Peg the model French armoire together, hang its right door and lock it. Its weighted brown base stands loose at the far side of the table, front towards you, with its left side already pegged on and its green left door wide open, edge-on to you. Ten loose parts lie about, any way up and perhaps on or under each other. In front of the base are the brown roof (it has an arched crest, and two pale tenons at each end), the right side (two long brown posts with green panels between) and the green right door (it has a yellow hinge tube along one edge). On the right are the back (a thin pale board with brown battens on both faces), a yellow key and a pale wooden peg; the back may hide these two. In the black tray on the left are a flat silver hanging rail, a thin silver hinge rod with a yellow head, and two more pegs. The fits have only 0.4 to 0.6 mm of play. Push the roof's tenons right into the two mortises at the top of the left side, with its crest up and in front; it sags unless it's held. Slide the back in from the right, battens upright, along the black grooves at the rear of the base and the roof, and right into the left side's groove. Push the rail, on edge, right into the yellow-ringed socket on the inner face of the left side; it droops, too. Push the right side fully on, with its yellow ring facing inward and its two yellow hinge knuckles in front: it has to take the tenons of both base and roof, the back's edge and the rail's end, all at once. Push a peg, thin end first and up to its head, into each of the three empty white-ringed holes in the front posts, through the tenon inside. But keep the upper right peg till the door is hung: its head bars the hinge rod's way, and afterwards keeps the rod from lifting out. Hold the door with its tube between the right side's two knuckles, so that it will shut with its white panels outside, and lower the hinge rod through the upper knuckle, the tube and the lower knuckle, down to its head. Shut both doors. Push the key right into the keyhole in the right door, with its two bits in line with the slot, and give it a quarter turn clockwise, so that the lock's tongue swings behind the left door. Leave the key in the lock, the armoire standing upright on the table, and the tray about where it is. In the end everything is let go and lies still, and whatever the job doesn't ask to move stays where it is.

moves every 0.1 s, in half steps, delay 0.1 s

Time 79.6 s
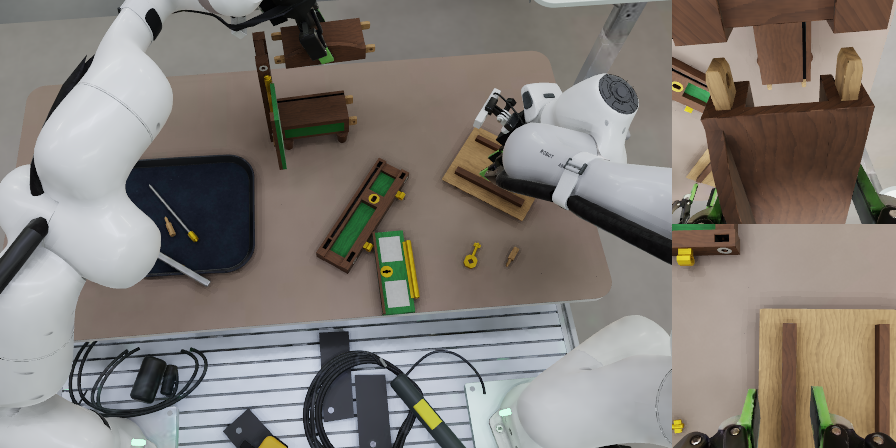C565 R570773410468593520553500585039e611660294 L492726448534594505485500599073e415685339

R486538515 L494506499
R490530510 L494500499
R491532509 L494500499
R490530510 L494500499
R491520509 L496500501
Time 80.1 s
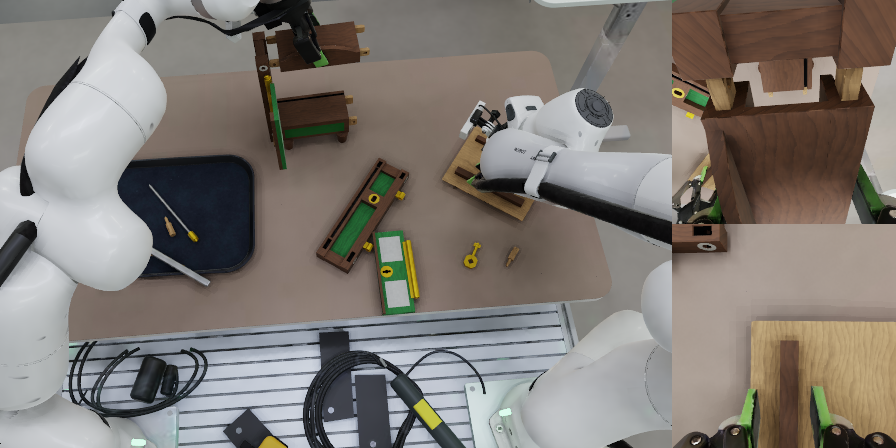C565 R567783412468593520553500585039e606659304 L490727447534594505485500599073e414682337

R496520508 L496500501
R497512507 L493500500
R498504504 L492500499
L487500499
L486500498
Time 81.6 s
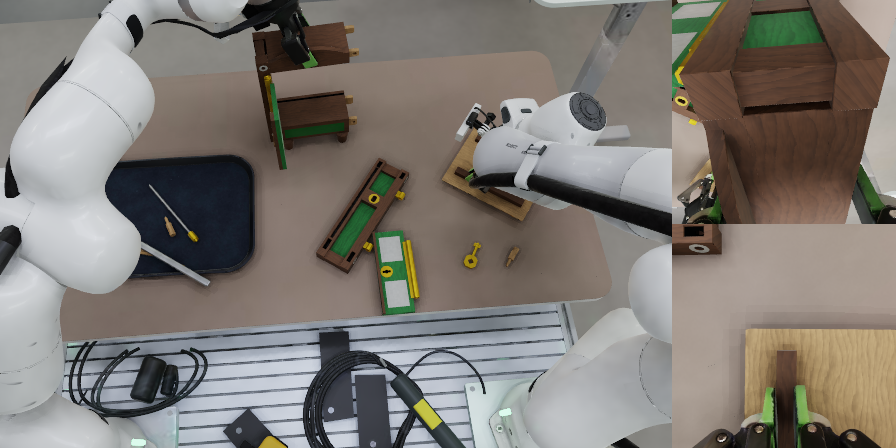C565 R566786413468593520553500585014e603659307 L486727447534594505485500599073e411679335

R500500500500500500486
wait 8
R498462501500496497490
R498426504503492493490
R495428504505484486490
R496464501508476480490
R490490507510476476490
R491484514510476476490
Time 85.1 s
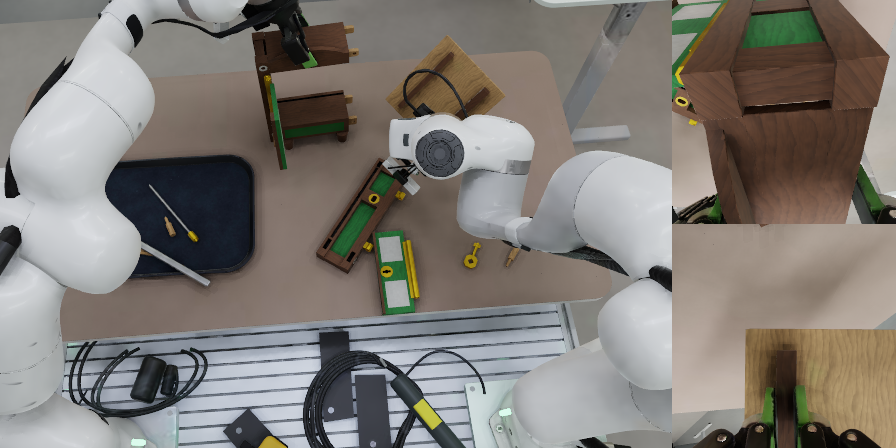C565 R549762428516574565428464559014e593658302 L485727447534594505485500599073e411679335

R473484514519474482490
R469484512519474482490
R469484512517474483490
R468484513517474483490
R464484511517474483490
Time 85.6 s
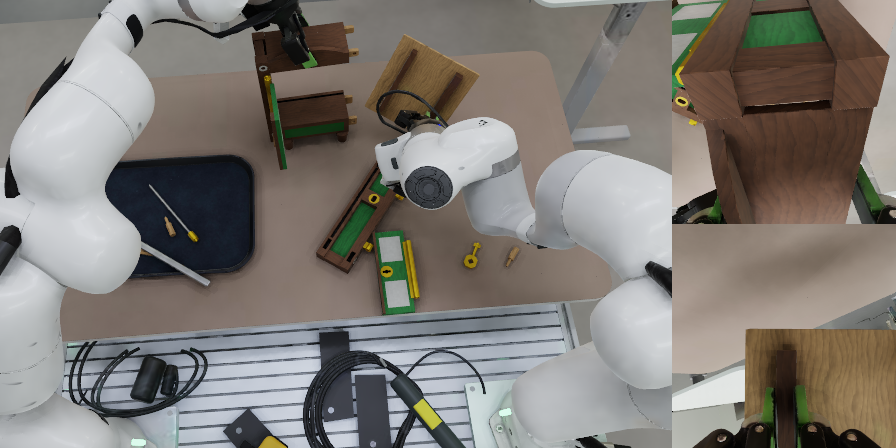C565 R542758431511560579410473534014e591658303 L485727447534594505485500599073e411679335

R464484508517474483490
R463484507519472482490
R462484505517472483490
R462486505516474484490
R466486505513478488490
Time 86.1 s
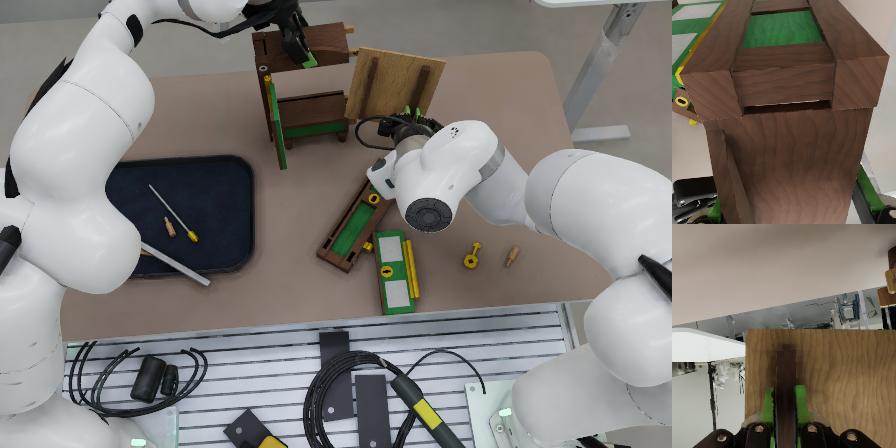C565 R532755433499547588401487506014e589658304 L485727447534594505485500599073e411679335

R474490501511482492490
R488496501506492495490
R488496501505494496490
R484496499505490496490
R482494498506488495490
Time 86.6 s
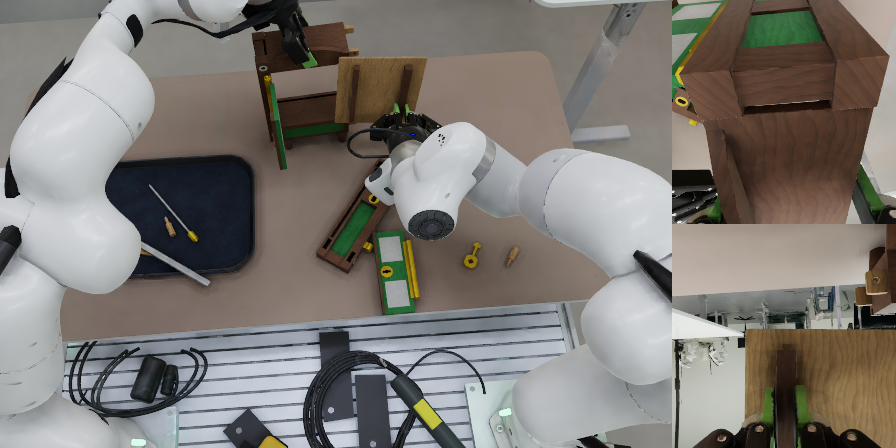C565 R527753433492541591400494494014e588658305 L485727447534594505485500599073e411679335

R486494501506490495490
R483494500506490495490
R483494500505490496490
R491496501503494498490
R496498501
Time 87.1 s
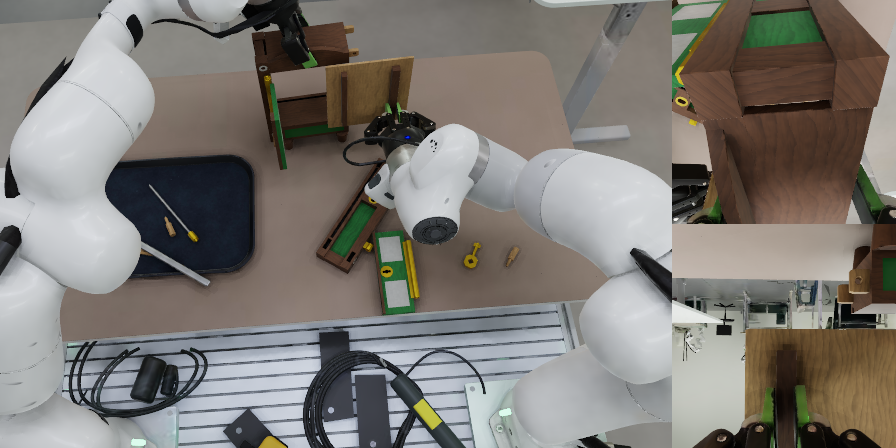C565 R524752433487538592401500486014e588658305 L485727447534594505485500599073e411679335

hold
hold
hold
hold
hold
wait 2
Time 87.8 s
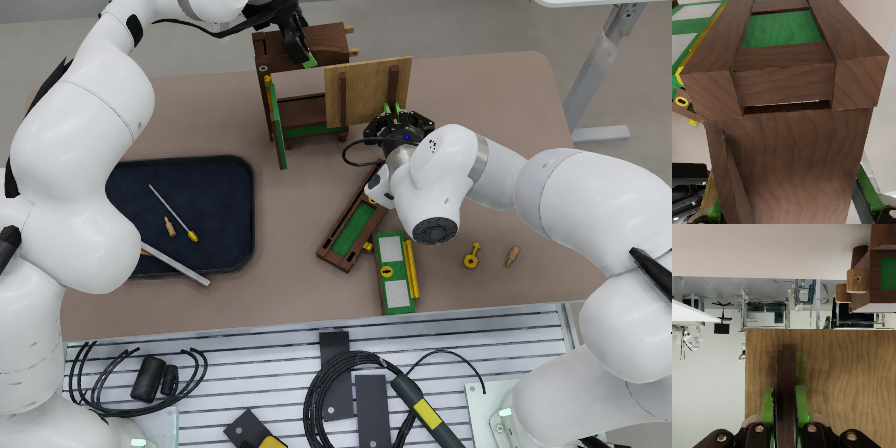C565 R523752433486537592401500485014e588658306 L486727447534594505485500599073e411679335

R528502512
R556508524
R573512529
R539506516
R523508528
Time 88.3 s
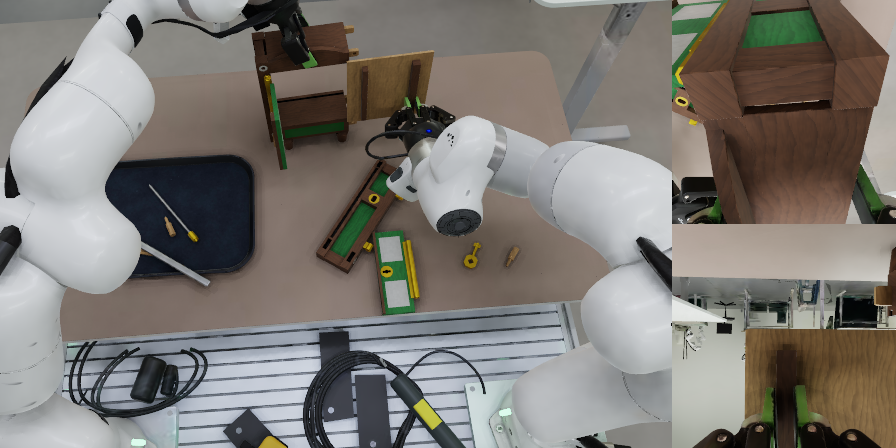C565 R534753437486537592401500485014e589658307 L486727447534594505485500599073e411679335

R525516546
R543524563
R525514539
R502510540
R493514552
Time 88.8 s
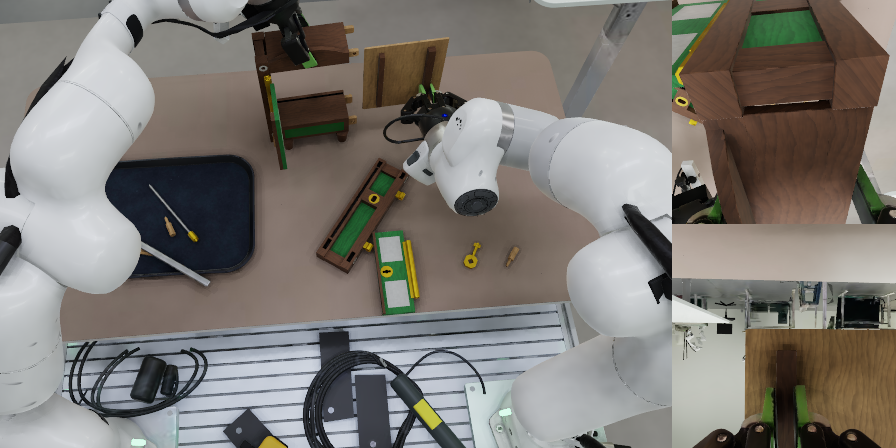C565 R541756448486537592401500485014e587660315 L486727447534594505485500599073e411679335

R495524568
R496516540
R482502516
R473498510
R473504514
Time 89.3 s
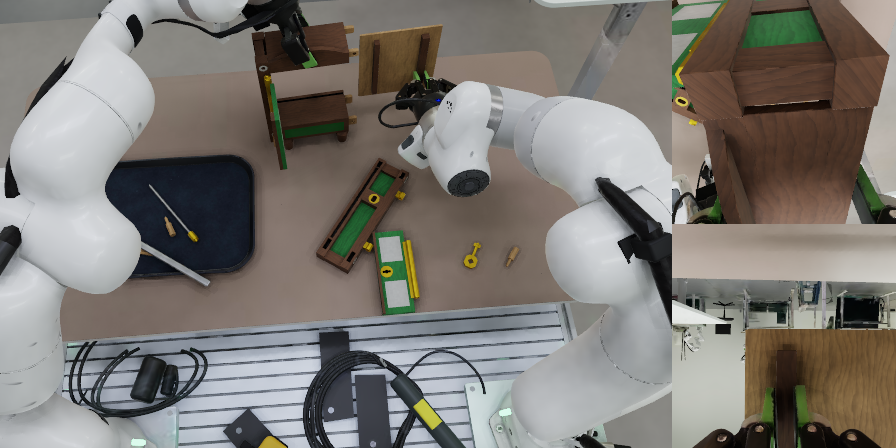C565 R538759458486537592401500485014e584662324 L486727447534594505485500599073e411679335

R481506508
R484502499
R482498496
R486500495
R492502499
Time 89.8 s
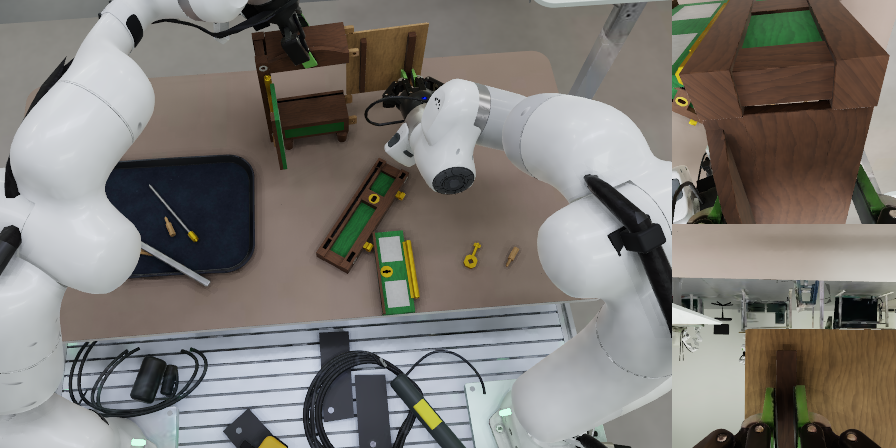C565 R532760459485537592401500484014e582663327 L486727447534594505485500599073e411679335

R492502499
R490502497
R490500497
R488500497
R484500499
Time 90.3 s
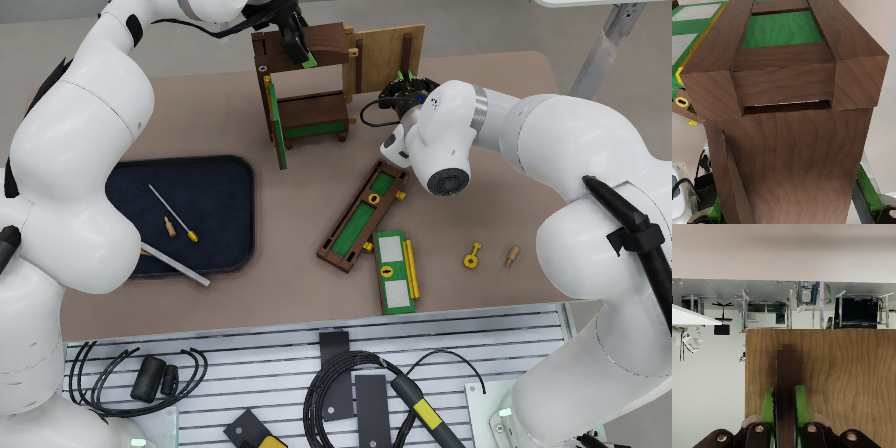C565 R530760458486537592401500485014e582663327 L485727447534594505485500599073e411679335

R492502499
hold
hold
hold
R490502500
R479502498498498501490
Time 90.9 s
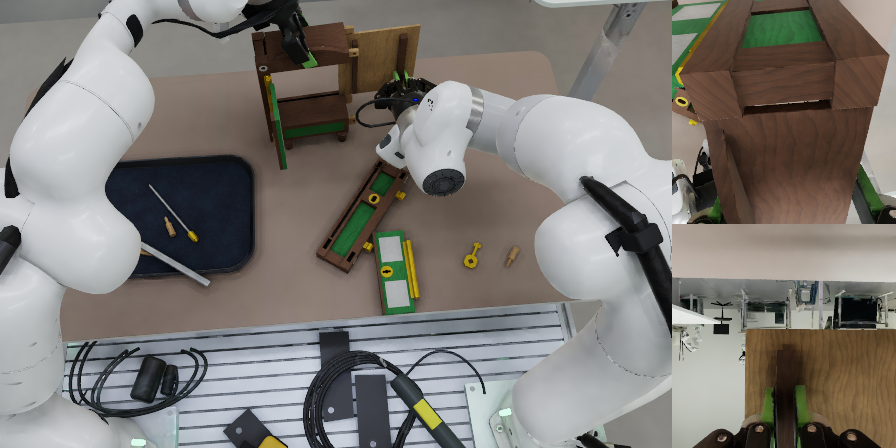C565 R529760458486537592401500485014e581664327 L485727447534594505485500599073e411679335

R459500495
R450500492
R436500490
R430502489
R426502489
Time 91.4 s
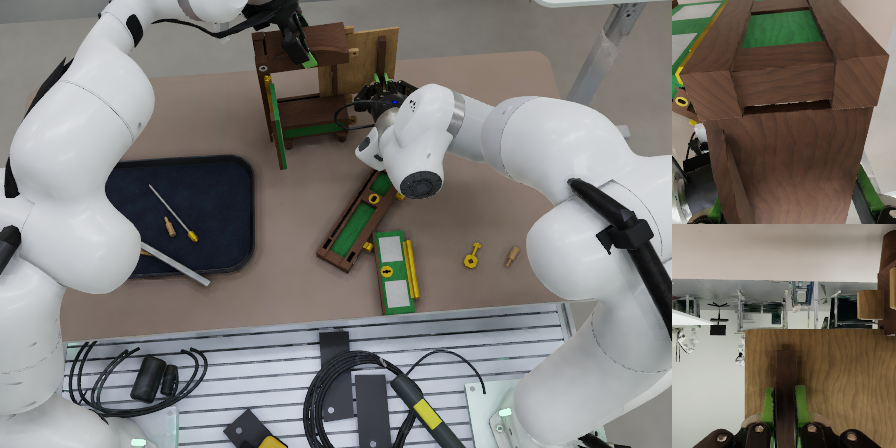C565 R517760456485537592401499484015e579664328 L485727447534594505485500599073e411679335

R431502490
R458500496
R470500497
R472500495
R462500495
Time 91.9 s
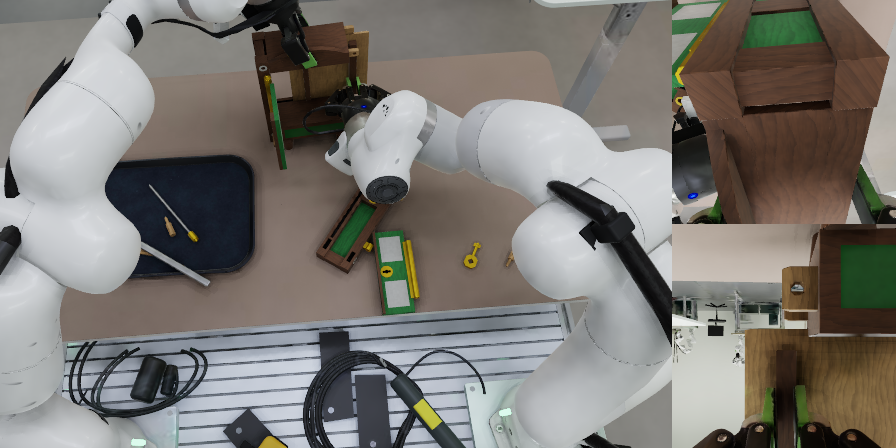C565 R504760454485538591401499484014e575666330 L485727447534594505485500599073e411679335

R473502497
R484500499
R484500499
R479500498
R487500499
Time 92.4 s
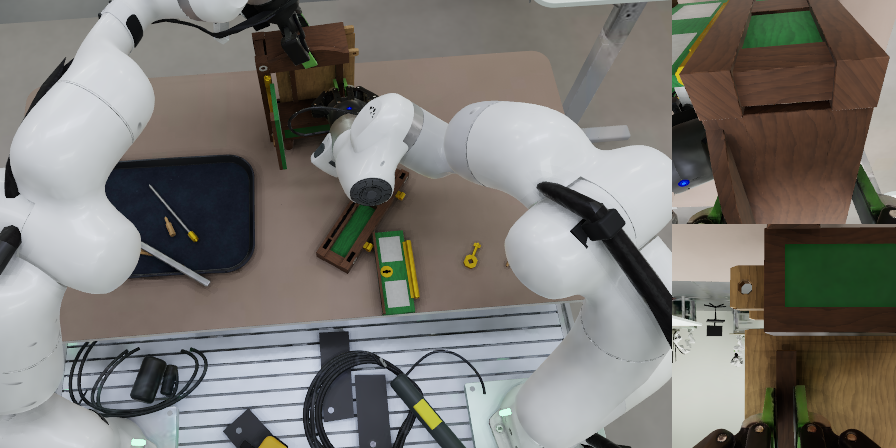C565 R498760453484538591401499484014e573667331 L485727447534594505485500599073e411679335

R493500500
R493500500
R490500500
R489500498
R492500499
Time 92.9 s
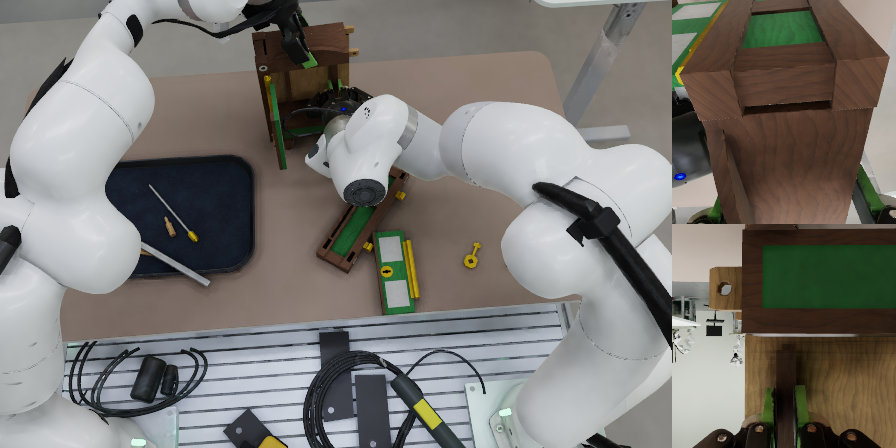C565 R496760453485538591401499484014e572668332 L485727447534594505485500599073e411679335

R493500500
R496500501
hold
hold
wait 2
R498500501500500500518 L500500500500500500514
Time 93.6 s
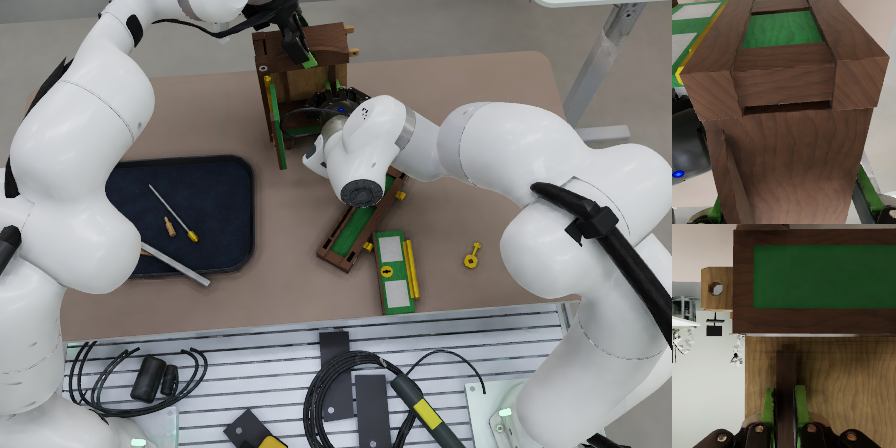C565 R495760453485538591401499484014e571668332 L485727447534594505485500599073e411679335

R498500501500500500518 L500500500500500500512
R498500501500500500518 L500500500500500500512
R500502497500500500510 L501500502502500499506
hold
hold
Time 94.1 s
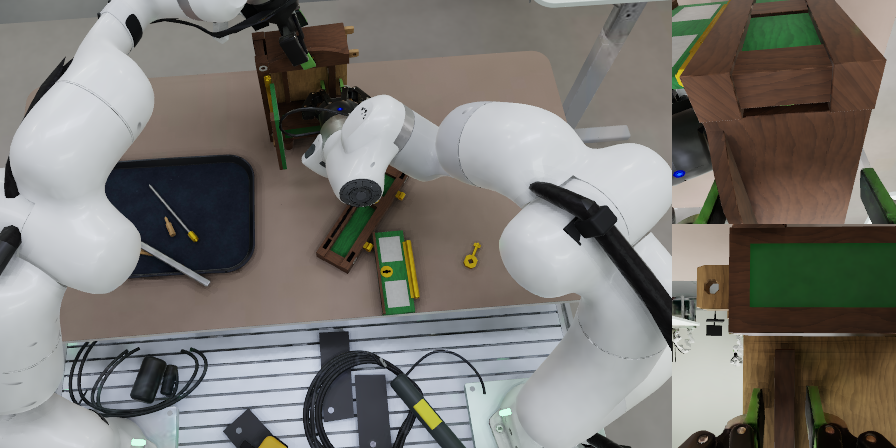C565 R494760453485537591401499484032e571668332 L485727447534594506485500599084e411679335

hold
hold
hold
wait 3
R504496478
R508494453
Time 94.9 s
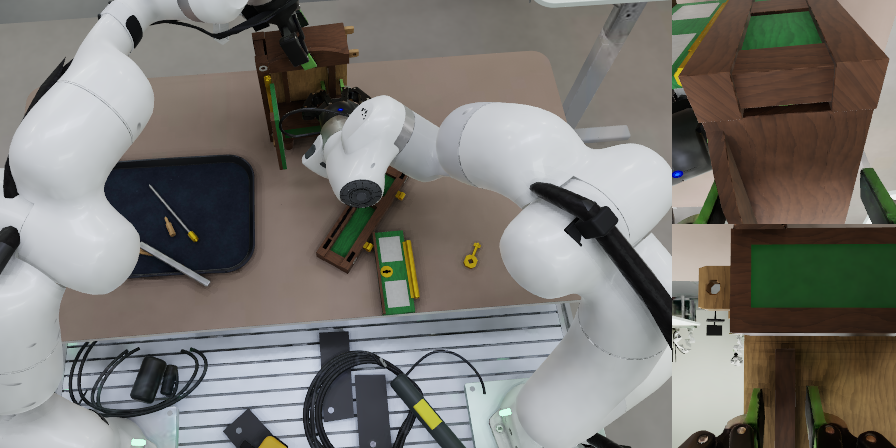C565 R495760452485537591401499484032e572667331 L485727447535594506485499599084e411679335

R526488437500506500500
R542488442500512500500
R533492464499508498500
R541494492497514500500
R559496517496522501500
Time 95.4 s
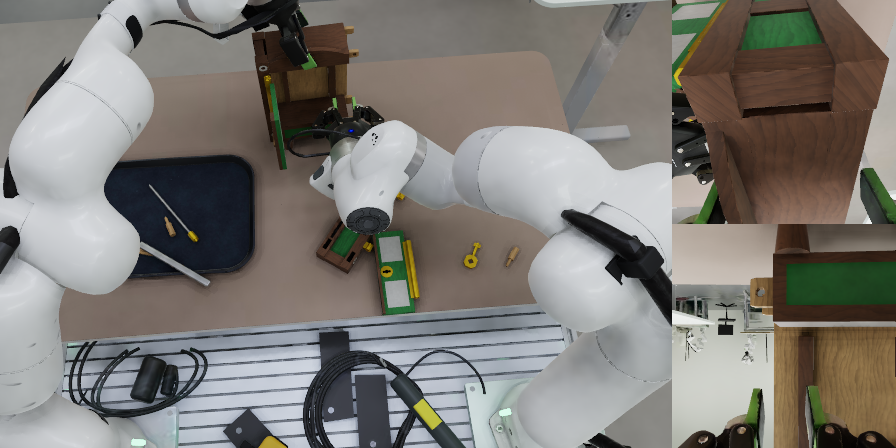C565 R502757440490537592401499490032e576663321 L485727447535594506485499599084e411679335

R573496519494526499500
R542496507497514500500
R540496504497514500540
R556498506496520501540
R576494510494526499540
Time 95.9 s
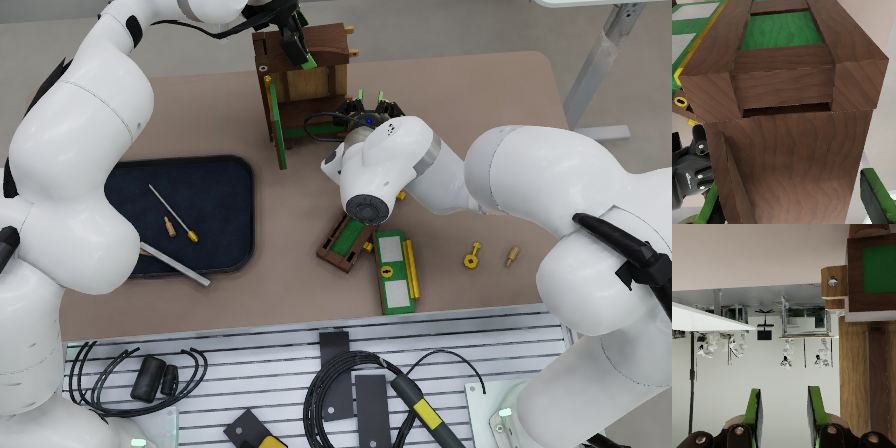C565 R516756444506540592400498508039e579662320 L485727447535594506485499599084e411679335

R542496504494514499540
R540500501494514499534 L496486498
R557502501494520499525 L490472497
R576498502493526497517 L486462498
R542498500494514499509 L492478499
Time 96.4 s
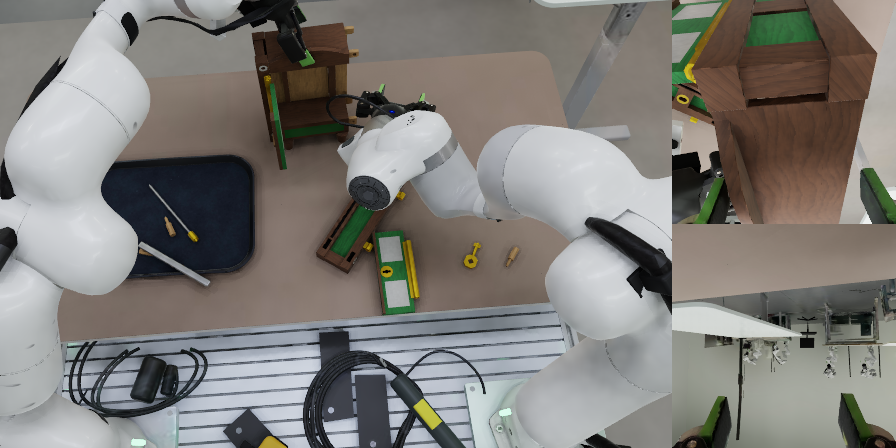C565 R532756445524543587404499526080e581661318 L484724446535593506485499599084e410678334

R540500498494514499500 L496486495500508503500
R558504495493520500500 L499482491504518505500
R574502493492524499500 L495470489505520506500
R569502490492524499500 L496474481503520508500
R569504487490524497500 L500484473503524508500
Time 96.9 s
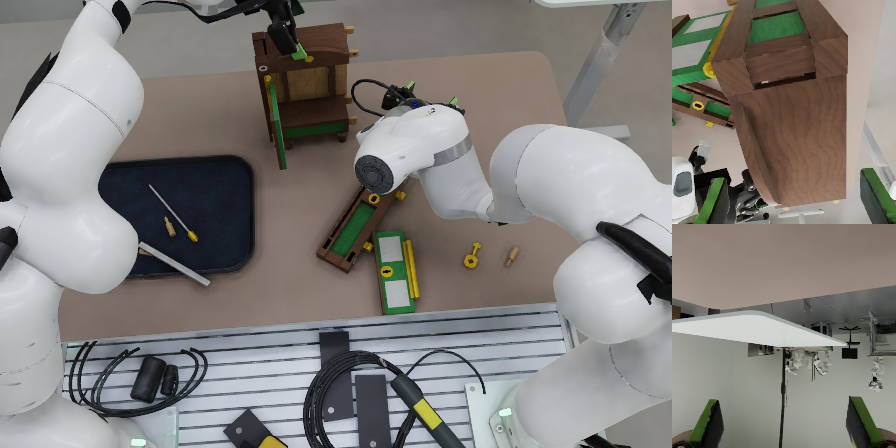C565 R548756444539547579410502544085e583660316 L483717444533594504498497600084e410678334

R567506487489524498500 L505486472505524506500
R567504484490524500500 L505486467505524506500
R568506481490524500500 L507488458503524508500
R562506480490522500500 L508490460503522508500
R560506477487522499500 L511494460505524506500
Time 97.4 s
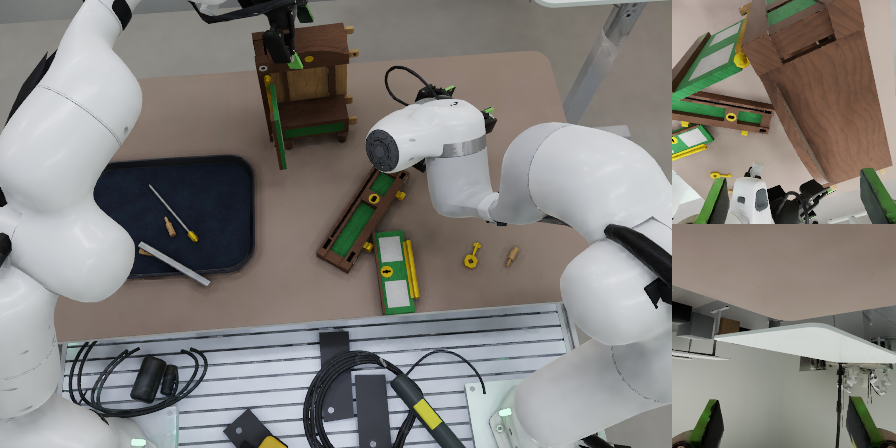C565 R566757440556552564422507563085e585660315 L485713435528596500521493598084e411676331

R560506474487524499500 L510496456505526506500
R556508472490522500500 L510500456503522508500
R555508470488522501500 L512500455503524508500
R558510464486524501500 L515504452502526506500
R550506467487522499500 L514506455502522506500
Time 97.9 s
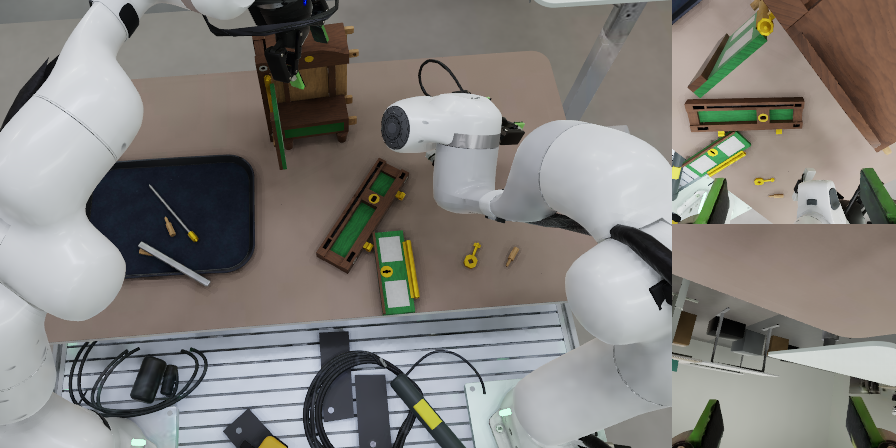C565 R582759432569557545438514577085e587659314 L489713423523597498544492589084e411672325

R543508464488520501500 L514508458504524505500
R548510458487522502500 L517512456504526505500
R545508460487520502500 L515514459501522504500
R540508459487520502500 L515518459502524506500
R539510452484524502500 L517520458502528506500
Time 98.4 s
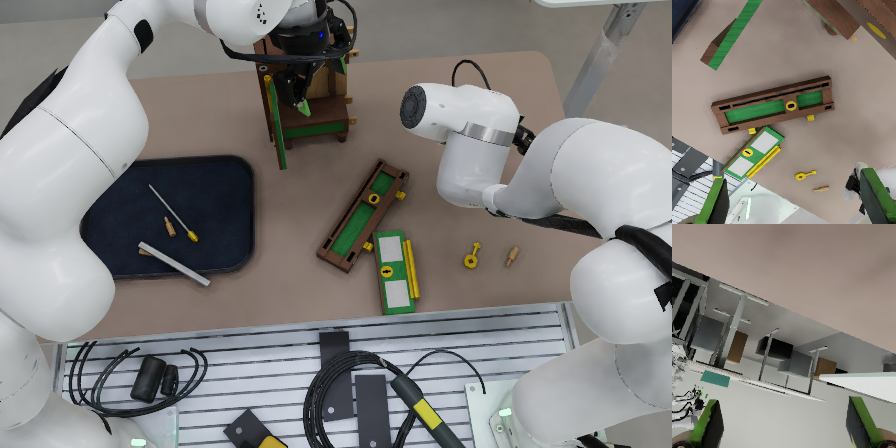C565 R596761422576561524454523586085e588659313 L493715411518598494564493577084e410669320

R536508457485520503500 L516520461501522504500
R530508456485520503500 L517524468502522503500
R532508445484524504500 L515532469502528503500
R525508452485520503500 L518530470501522504500
R523508456486520505500 L519532474501522504500
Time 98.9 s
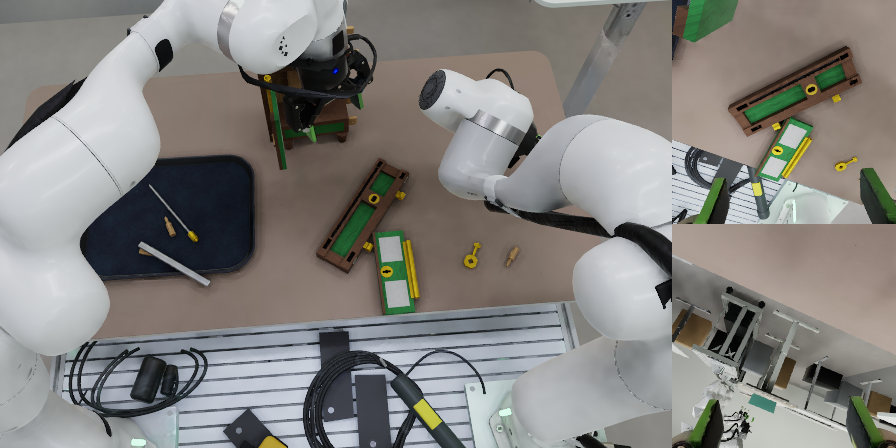C565 R605764408577563499473535590085e589659313 L498722401513599491581495559084e411668317

R524510444484524504500 L518538477501528504500
R519508454486518505500 L518538480500522503500
R512508455487518507500 L518542484500524503500
R510508439483524507500 L515548487500530503500
R509504451486518505500 L516544488500522503500
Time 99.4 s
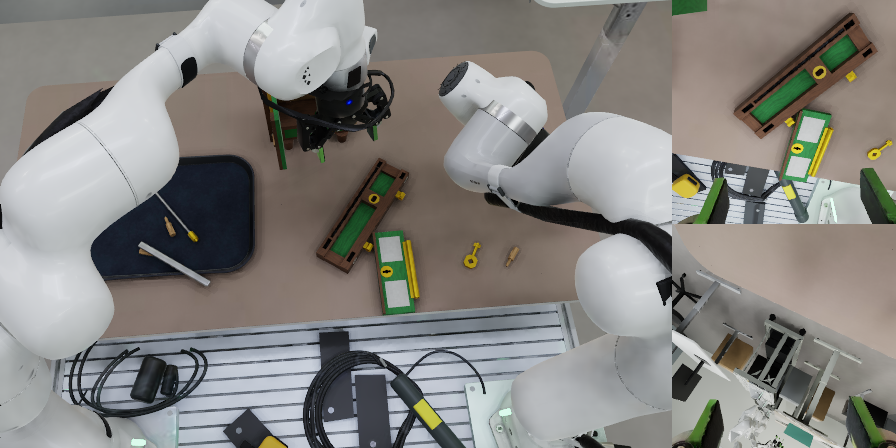C565 R611766394573564476489546588085e590659313 L503732394508599488593497537084e413668317

R505504459487516507500 L518544494500520503500
R501506450486520508500 L510540497500524503500
R505506452486520508500 L514546495498522504500
R500504480494508505500 L510528500500512503500
R494504482494506505500 L505516504500510500500
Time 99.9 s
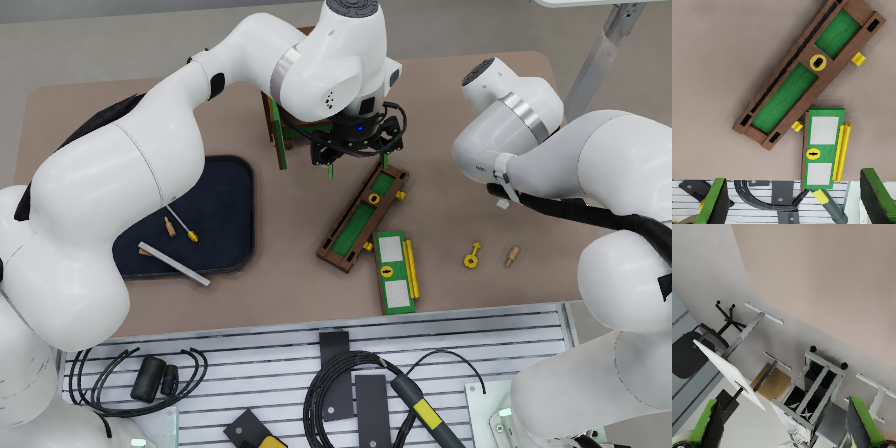C565 R613767382564563457501555583085e591659313 L507744392503599486598500518084e417671320

R492504479494508505500 L504516505500512500500
R496502478494510505500 L505526504498510501500
R497502485495508504500 L508522504498508501500
R496502488495506504500 L505512504501506502500
R496504491496506505500 L502510503501506502500
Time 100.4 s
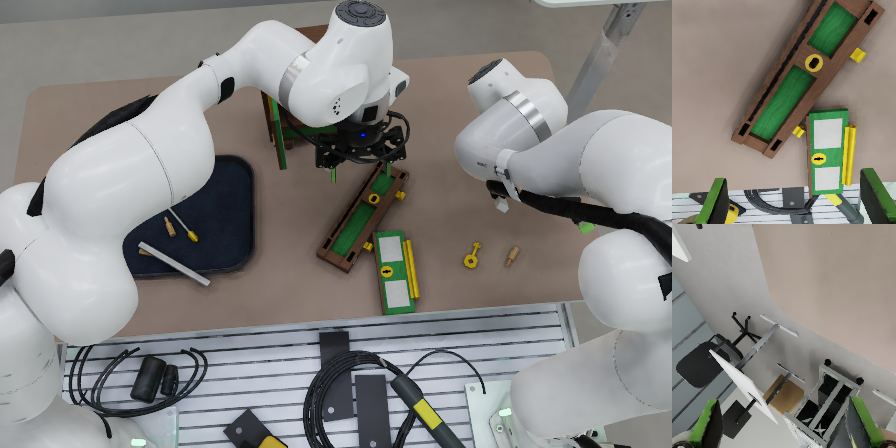C565 R612767376560562450505560580085e591659314 L508749392501599485600500509084e418673322

R496504491496506505500 L504514502498506501500
R497502490495506504500 L505516504498506501500
R496502491495504504500 L505512504500506500500
R496502498 L501504502
hold
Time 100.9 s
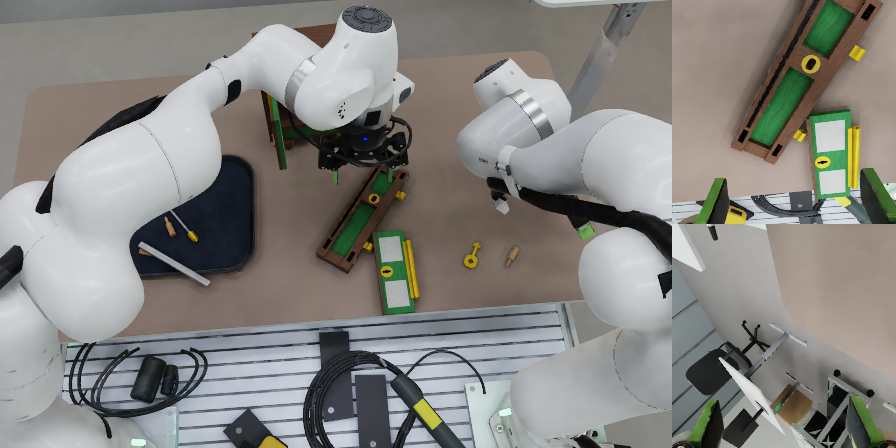C565 R612767373556562445508562578085e591659314 L509752392500599484600500503084e419674323

hold
hold
hold
hold
R495504472492512506500 L506528505498514501500
R490506441484524509500 L513558508497530502500
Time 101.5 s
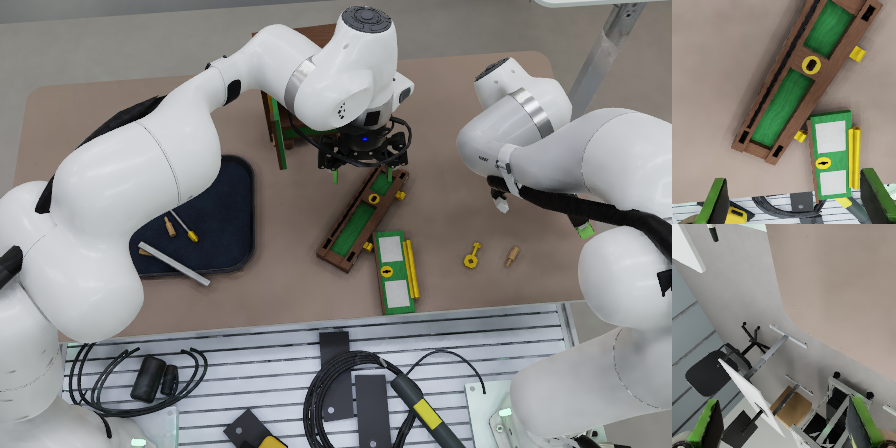C565 R611767373555562443508564577085e592659314 L509752392500599484600500501084e420675324

R495504455487518507500 L516552508495522504500
R482500461487516509500 L514544512496522501500
R468498449482524513500 L508542514496534501500
R467498440479530515500 L509558516491538501500
R469500443482528516500 L514560519491536501500
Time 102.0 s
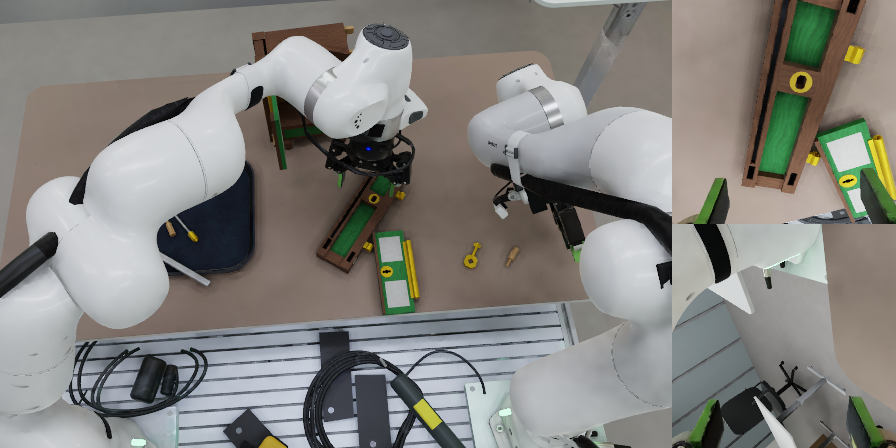C565 R606768358534556425516576563085e592659315 L512767394493598481596501473084e425682330

R460496448483528517500 L507532520491536501500
R455494454484528519500 L503518515493536500500
R452490461484528519500 L503508508496520501500
R450492462484526519500 L502504503
R448492469484526519500
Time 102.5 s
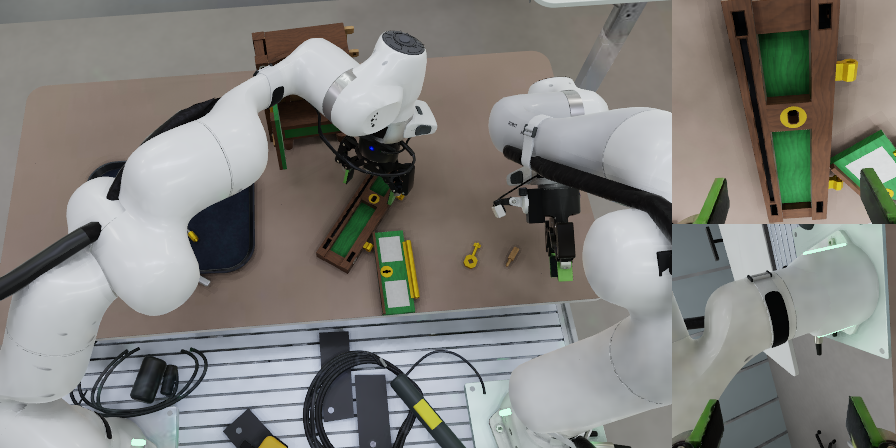C565 R595766346504546411517587546085e594660317 L513775398488597478586499449084e431693336

R447492474485528521500
R448488483486528522500
R448488486486528522500
R444486491488526521500
R445488495489528523500
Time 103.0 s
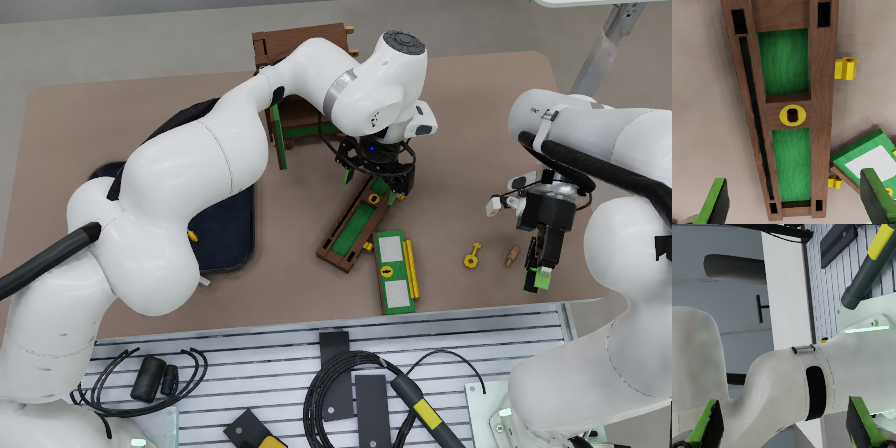C565 R581763340473531409508595530085e595660320 L513775398487597478586499449084e431693336

R446484504490528524500
R450482509490528524500
R451482513492526523500
R449484515492528523500
R455482523493528525500
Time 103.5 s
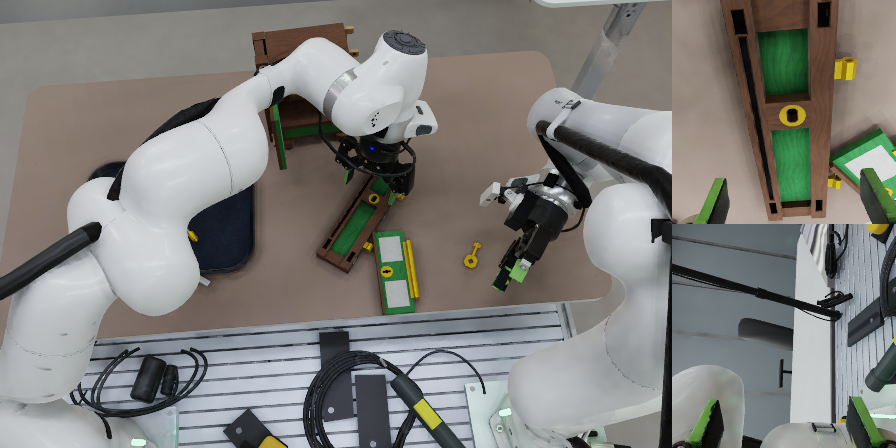C565 R566759342445514418493597522085e596661323 L513775398487597478586499449084e431693336

R461482528496528525500
R462480532498528524500
R460480534496528525500
R468480538498528524500
R474482543499528523500
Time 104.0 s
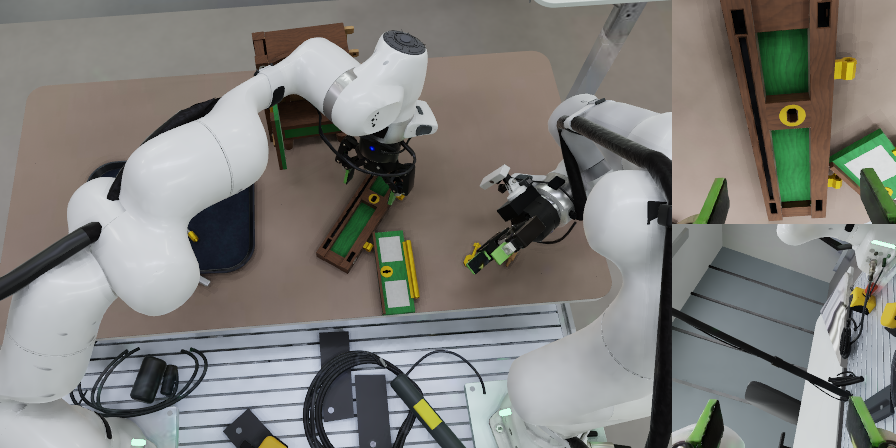C565 R556753351424496436477595522085e597663327 L513775398487597478586499449084e431693336

R479478547500528524500
R481476548500528524500
R485482551502528523500
R489480550502530523500
R497480547504528522500
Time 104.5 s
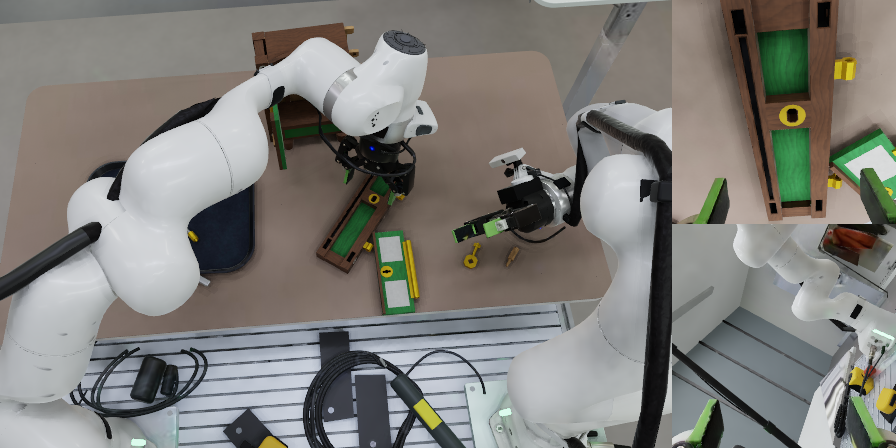C565 R551748364412479458464587532085e598665333 L513775398487597478586499449084e431693336

R501484539503522518500
R502488533504516512500
R501492519503508508500
R501494514502508506500
R501494514501510509500
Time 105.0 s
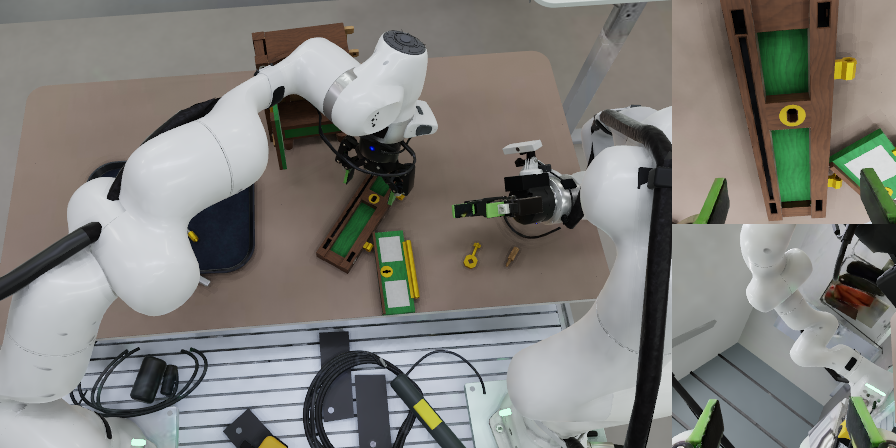C565 R551744373409469472459581541085e599667337 L513775398487597478586499449084e431693336

R502494516500510507500
R502494513500506507500
R499494513502506506500
R499494513502506506500
R499496513501508504500
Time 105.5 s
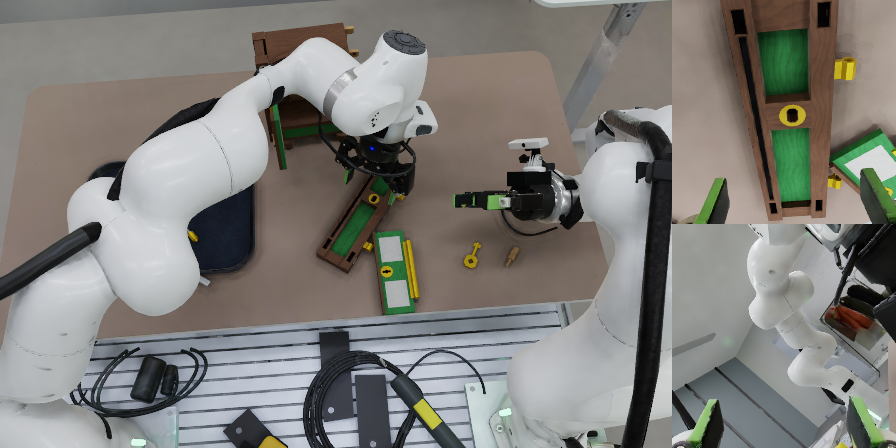C565 R552743377410463478457578545085e599668339 L513775398487597478586499449084e431693336

R500496507501504504500
R498498501
hold
hold
hold
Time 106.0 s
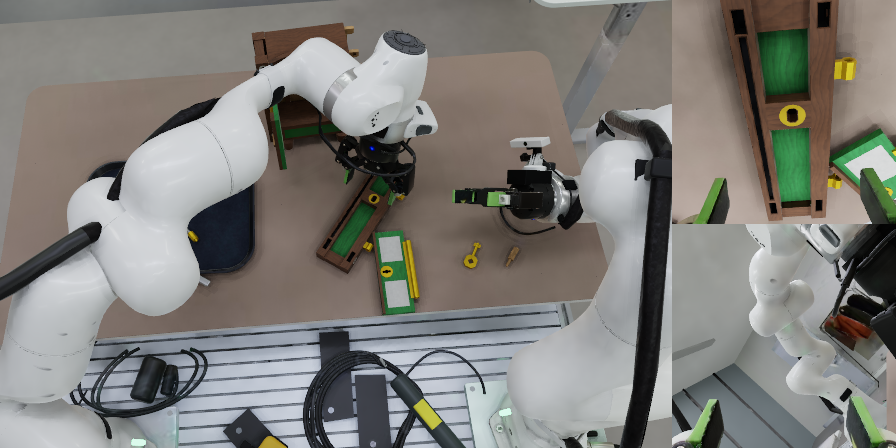C565 R552742378410461480457577547085e600668339 L513775398487597478586499449084e431693336

hold
L496526495
L493548490
L495554489
L494536492
L494522492
L494524492
